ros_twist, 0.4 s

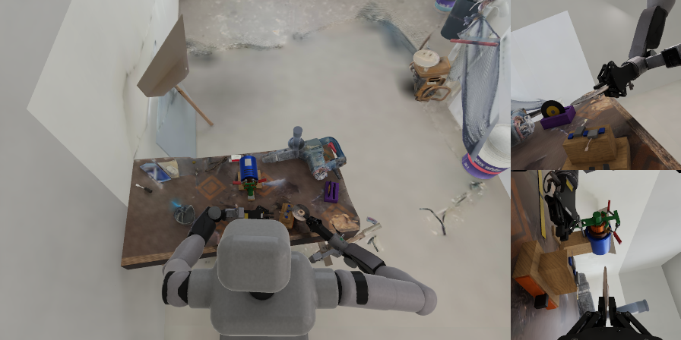R 349 -192 113, 67 73 9, 9 -20 98, 4. L 380 -42 57, 3 -99 -14, -95 2 -32, 9. Camera -120 -3 1292, 52 3 -85, 1 -100 -3

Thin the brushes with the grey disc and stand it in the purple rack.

right_twist: {linear: {x: 0.063, y: -0.200, z: 0.021}, angular: {x: 0.91, y: 0.55, z: -0.98}}
right_gripper: {position: 0.000}
left_twist: {linear: {x: 0.003, y: 0.107, z: 0.061}, angular: {x: -0.58, y: 1.15, z: 0.54}}
left_gripper: {position: 0.017}
